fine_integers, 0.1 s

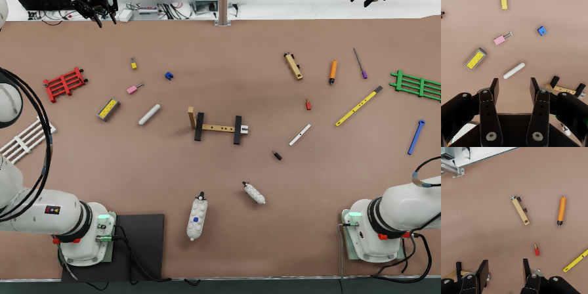R 609 -405 453, 11 28 -95, -14 -94 -30, 48. L 609 401 379, -12 -10 -99, 22 -97 7, 47. Camera -85 30 1055, 34 0 -94, -1 -100 0
60908,-40549,45350,-28336,2237,-1214,4771,60925,40077,37851,30311,3310,-1945,4665

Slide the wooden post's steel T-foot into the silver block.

64599,-33384,43722,-25433,6297,-1147,4606,64904,35240,29801,28876,6051,-3455,4622
